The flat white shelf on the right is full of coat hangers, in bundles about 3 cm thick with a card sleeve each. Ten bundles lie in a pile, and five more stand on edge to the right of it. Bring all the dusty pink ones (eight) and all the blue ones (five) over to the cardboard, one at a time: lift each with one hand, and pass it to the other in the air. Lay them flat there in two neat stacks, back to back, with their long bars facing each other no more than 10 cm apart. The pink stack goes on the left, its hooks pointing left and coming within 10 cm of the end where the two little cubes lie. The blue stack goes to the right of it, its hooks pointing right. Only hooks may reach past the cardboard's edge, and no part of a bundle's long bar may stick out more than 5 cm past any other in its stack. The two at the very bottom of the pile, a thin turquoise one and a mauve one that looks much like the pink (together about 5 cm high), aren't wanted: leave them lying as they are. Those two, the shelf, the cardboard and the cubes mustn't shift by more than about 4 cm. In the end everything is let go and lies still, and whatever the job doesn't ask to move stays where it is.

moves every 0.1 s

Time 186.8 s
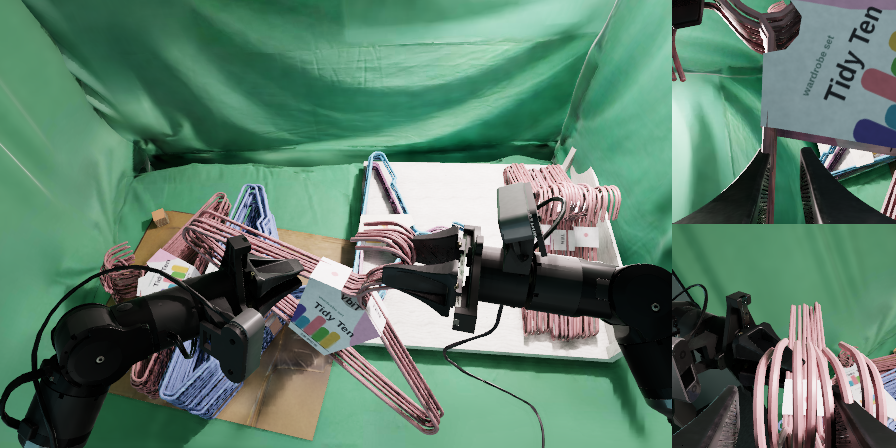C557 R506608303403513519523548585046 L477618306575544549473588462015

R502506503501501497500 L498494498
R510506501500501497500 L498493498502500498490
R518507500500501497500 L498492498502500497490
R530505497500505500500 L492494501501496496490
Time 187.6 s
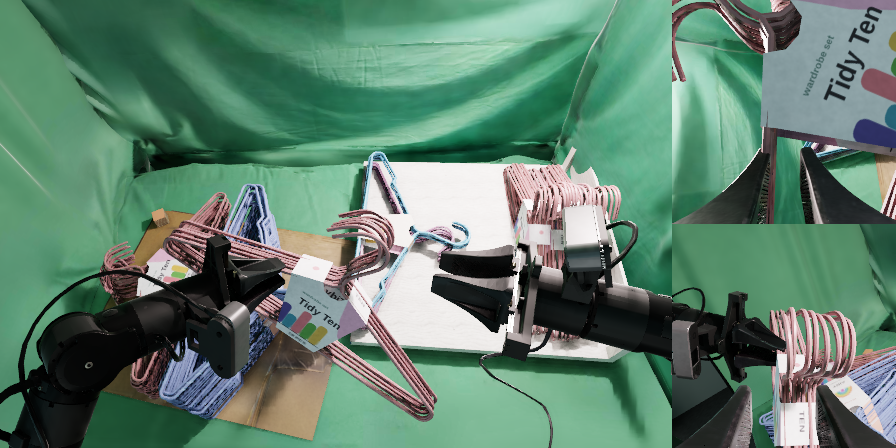C557 R519606298406514531534544583033 L469621308569546556481586453015

R513500508494515494500 L468505517491478487490
R513505515494517493500 L467505518492478487490
R513508518494517493500 L467505517492478486490
R514512522494517493500 L467506516492478486490
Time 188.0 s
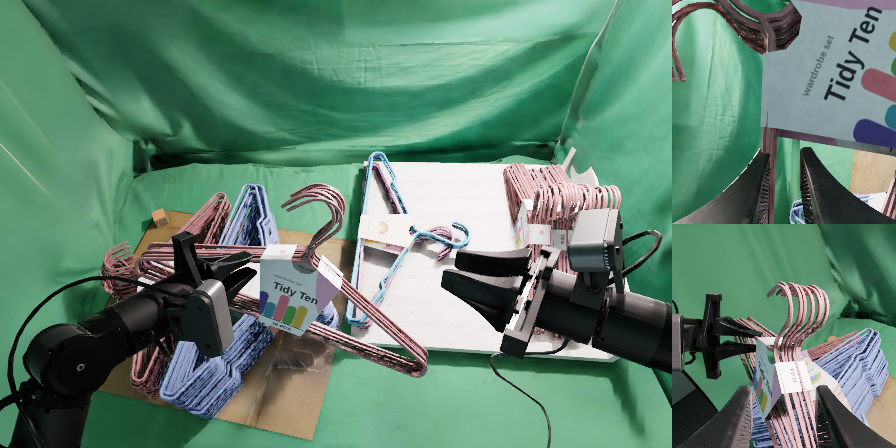C557 R523608300414524544550545574032 L458626314558547566502581441015

R514514524494517494500 L467506515492478486490
R514516526494516493500 L467507515493478486490
R514517527494516493500 L467508515493477486490
R514518529495516493500 L466509514493477486490
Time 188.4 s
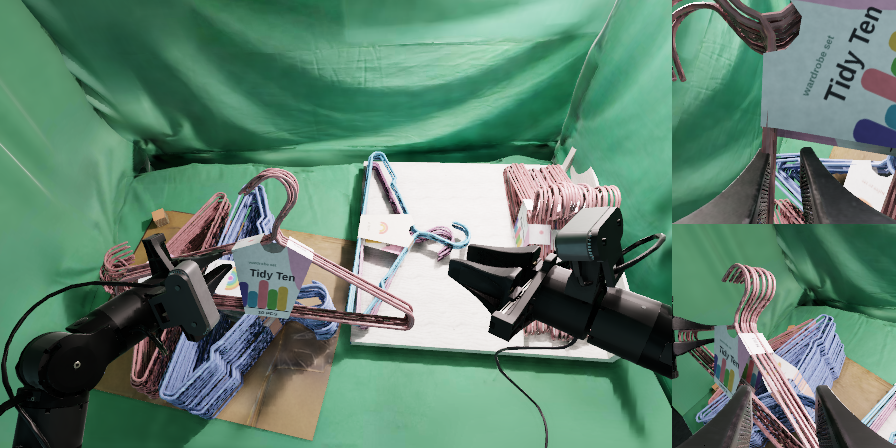C557 R527613305424534555565544563032 L448631318547549574525573436015

R514520532494517493500 L465510514493477486490
R514522534494517493500 L464511513493477486490
R513524535495517493500 L463512513494477487490
R513525536495516492500 L463513513494477487490
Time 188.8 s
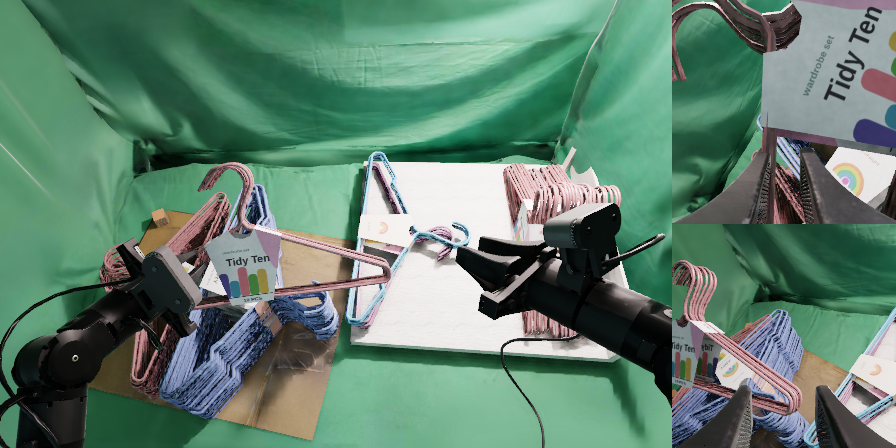C557 R532618311436542565577540549032 L437637322534553578548562437015

R513527536495516492500 L462514513494477487490
R513529535495516492500 L461515513494477487490
R512529535495517492500 L461517514493477487490
R512530534495517492500 L460518514494477487490
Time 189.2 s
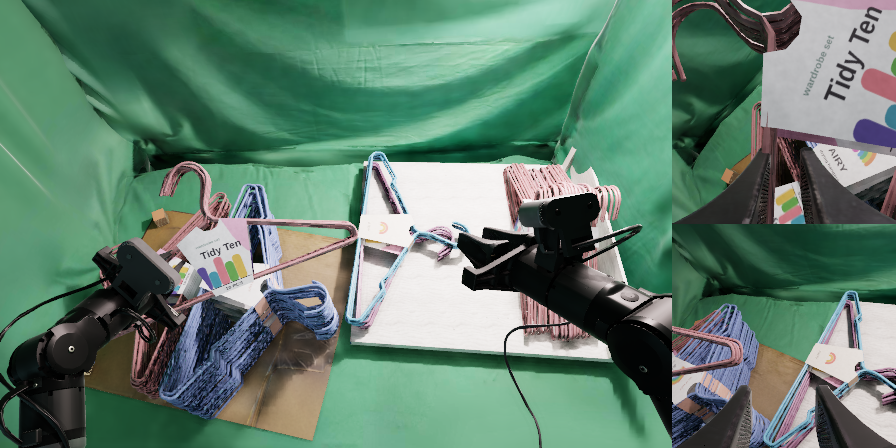C557 R536626319452552570587535534032 L425643325521557579568550446015

R513529533496516492500 L459519513494477487490
R512529533496516492500 L459519512494477487490
R511529532497516492500 L459519511494477487490
R507521524498511495500 L471512508497483490490
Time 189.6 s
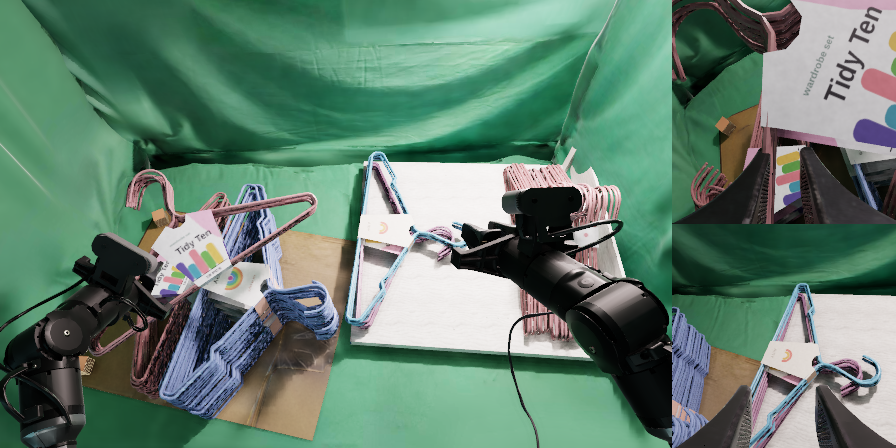C557 R541634327469559574594528517032 L413650328509563577584537460015

R507522524498511495500 L471513507498483491490
R507524525498511494500 L467515507497482490490
R505521521499509495500 L474511506498485492490
R505524522498510494500 L471514505498484491490
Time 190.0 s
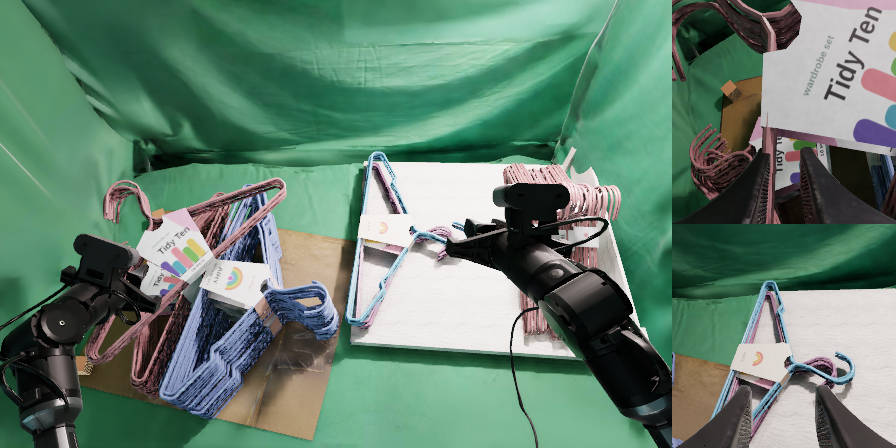C557 R543640332480562576597523506032 L404656329502567574592528472015

R505526524499512493500 L467516505497482490490
R504522520499510494500 L475513504499485492490
R506525521498511494500 L473516504498483491490
R507528522498511492500 L470519503497482490490
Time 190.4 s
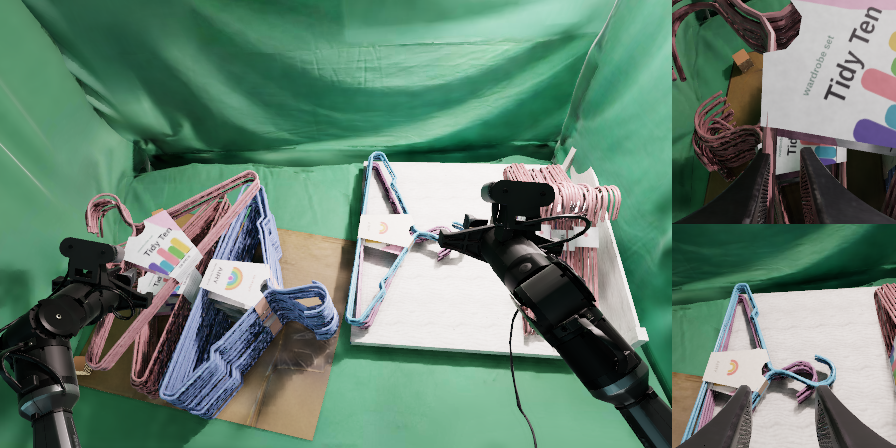C557 R545645336490564577598519497032 L397661330497571570597520484015

R506524517498509494500 L477514503498486492490
R506526517498510493500 L479516501498485492490
R506525516498509493500 L481516500498486492490
R506526516499510493500 L482517500498486492490
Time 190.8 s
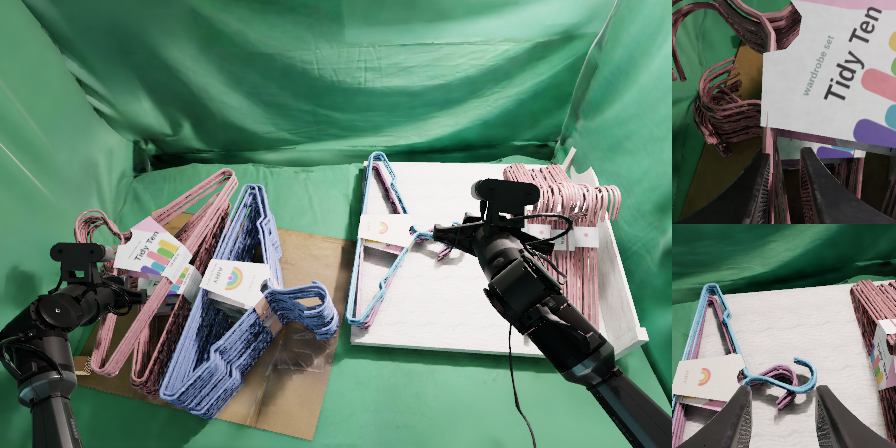C557 R547651341503565576598512486032 L391668330494576564600509499015

R504521512499507495500 L487512501499490494490
R504518510499506496500 L491510500499491495490
R504516509499505496500 L494509500499493496490
R504517509499505496500 L495509500499493496490
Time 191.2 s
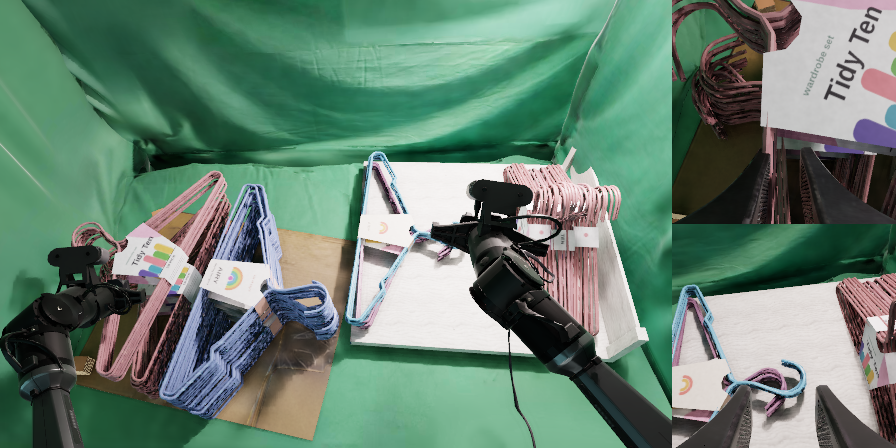C557 R548655343509565575598509480032 L389673329493579561600503507015

R503517509499505495500 L496509500500494496490
R502516508499505496500 L496507500500494496490
R502515507499504496500 L496506500500494497490
R503514507499504496500 L496506501500494497490
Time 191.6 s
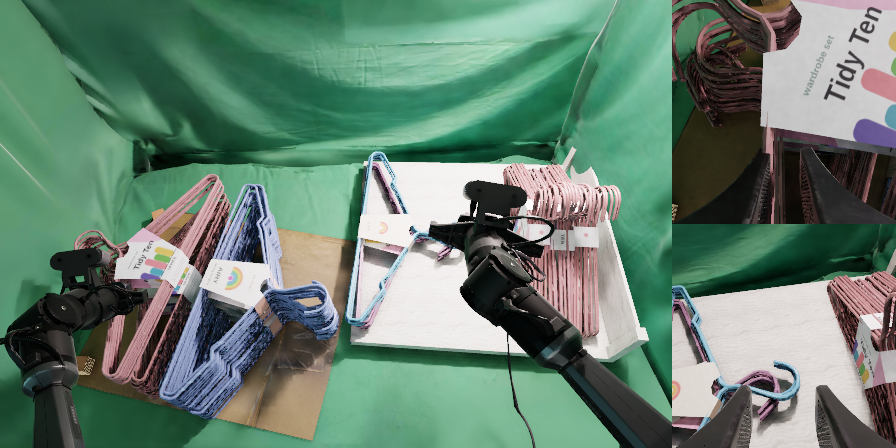C557 R549658345514565575597507476032 L388676329493581558599500512015

R503514507499504496500 L496507500500495497490
R502512506499503496500 L496504501500496498490
R502510504499502497500 L497501501501497499490
R501508503499501497500 L497498502502498500490
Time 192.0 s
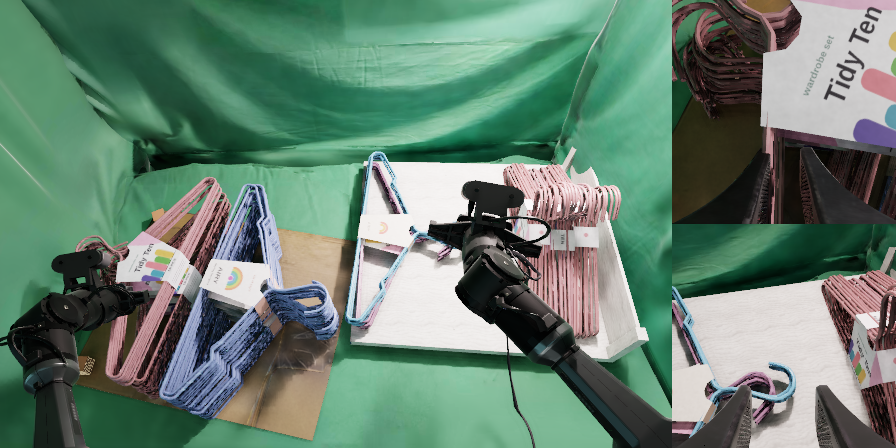C557 R549659345516565574596506474032 L388678329494582556599498514015

R501508503 L497497501
R501508503 L497497501
R501508503 L497497502
R501507503 L498497502
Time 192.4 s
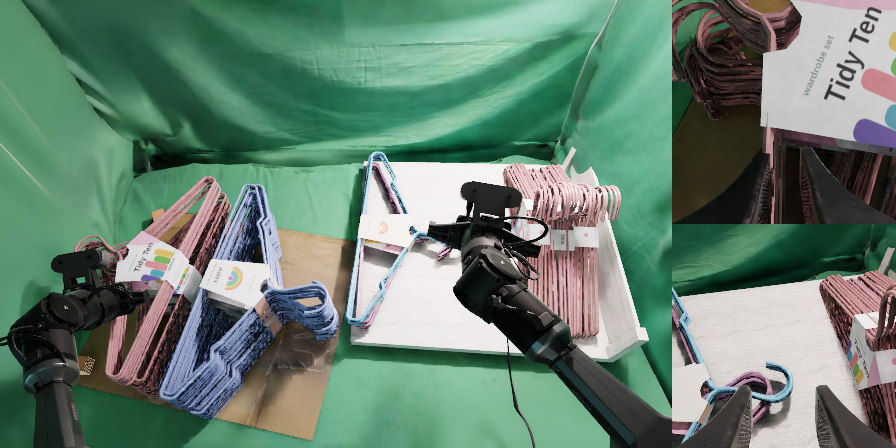C557 R549660346517565574596504474032 L388678329493582557599498515015

R500504502 L499498501
hold
hold
hold
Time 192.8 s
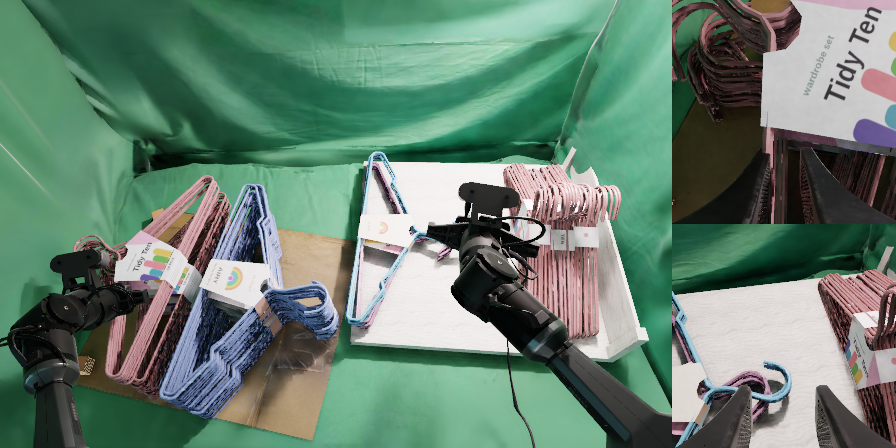C557 R550661346518565574596503473032 L388678329493582557599498515015

hold
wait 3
R514498500500498500500 L499508500499499499490
R527497500500497500500 L498518500497499499490
R538496501501494501500 L499523500496499499490
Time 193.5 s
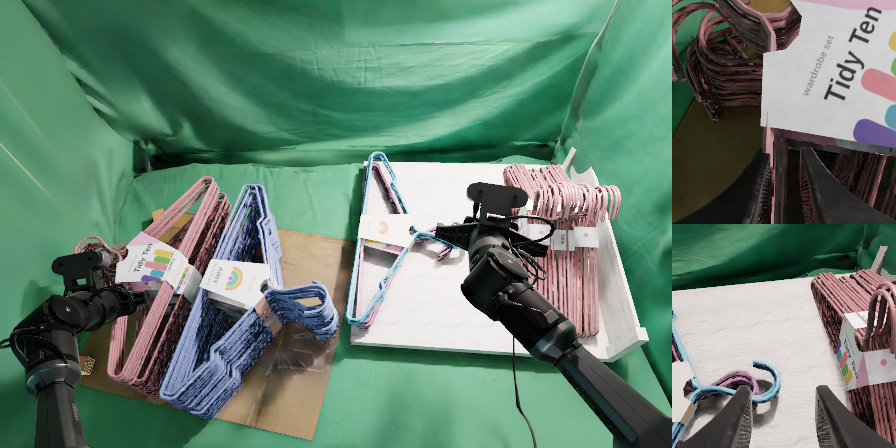C557 R553662346519566573596501474032 L388679329493582557599498516015

R542493501502493502500 L499525500496499499490
R535493502502493502500 L499522500496499499490
R534494504502492501500 L498518500
R536495505503492501500 L498514501
